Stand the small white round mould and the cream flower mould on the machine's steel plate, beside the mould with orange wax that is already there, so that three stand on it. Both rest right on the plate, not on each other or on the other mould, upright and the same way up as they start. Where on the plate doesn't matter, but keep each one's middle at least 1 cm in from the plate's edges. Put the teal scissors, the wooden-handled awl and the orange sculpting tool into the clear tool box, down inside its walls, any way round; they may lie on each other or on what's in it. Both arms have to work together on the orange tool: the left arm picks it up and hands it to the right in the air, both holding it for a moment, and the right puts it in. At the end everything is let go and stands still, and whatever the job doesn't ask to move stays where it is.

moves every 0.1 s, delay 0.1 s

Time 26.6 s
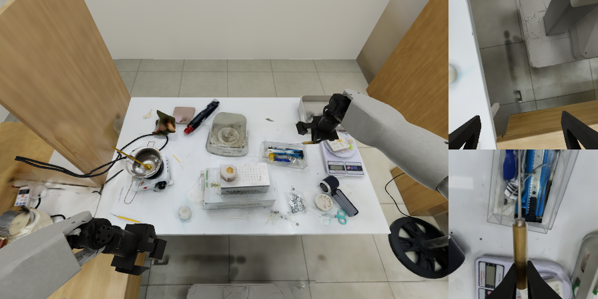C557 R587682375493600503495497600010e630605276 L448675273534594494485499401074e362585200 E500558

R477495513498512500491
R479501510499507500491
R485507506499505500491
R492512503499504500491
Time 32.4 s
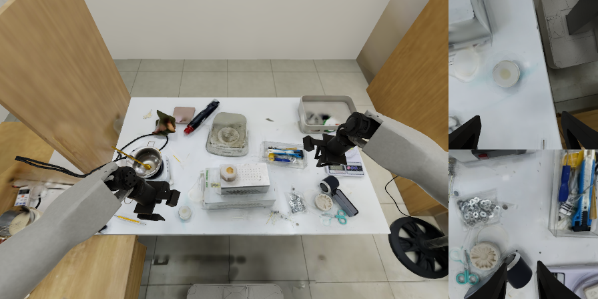C557 R583672343478598502509500600028e650602251 L453684309537593493481500402074e381615219 E500558

R506493483500500501507 L505505507
R504491485501500502507 L504508502
R503491483 L504510501
R507494487500500501500e508495486 L504508501
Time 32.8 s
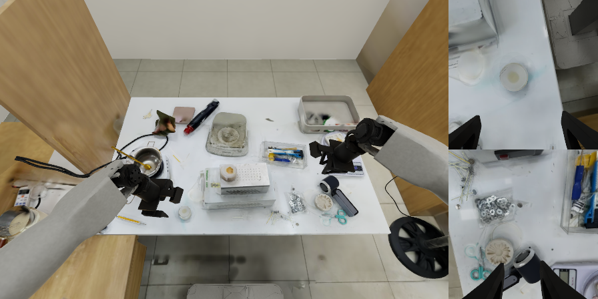C557 R584669337476597502509500600034e654599246 L454687311536593493481500402074e383618221 E500558

R504494490e505497489 L505505502
R501496489 L504504502
R501497490499499501500 L503504502
R502497492 L503504501
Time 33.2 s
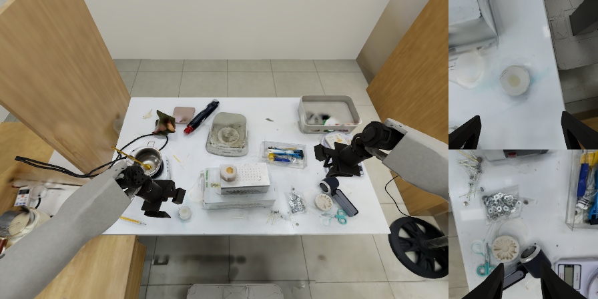C557 R585668333475597502509500600034e657598242 L456689311537593493481500402074e385620221 E500558

R503495493 L502504501
R502495494500500501500 L502503501
R502496497 L502502501
R501497499
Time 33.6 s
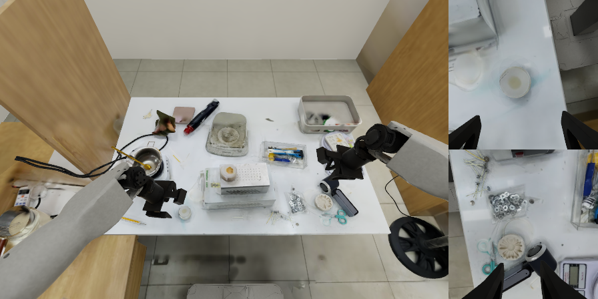C557 R586667331475597502509500600034e658597240 L456691312537593493481500402074e386620221 E500558

R500497500
R500497500
R500498500
R500498500
R500498501
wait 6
L504508501
L508517503
L512524503
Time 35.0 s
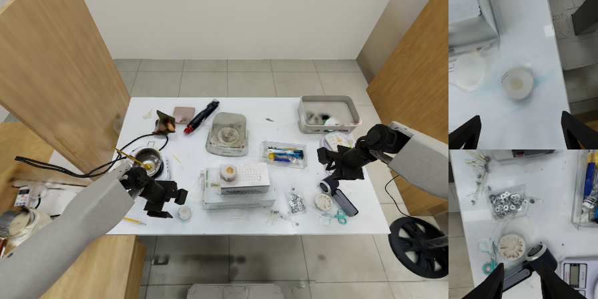C557 R586667331474597502509500600034e658597240 L457694312536593493481500402074e388622222 E500558

L513523502
L510519503
L506510503
L504507502
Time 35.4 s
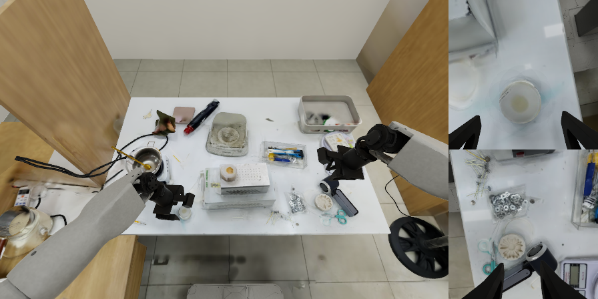C557 R586667331474597502509500600034e658597240 L461703313537593493481500402074e392626223 E500558

L504508501
L504509500
L505508498
L503505499
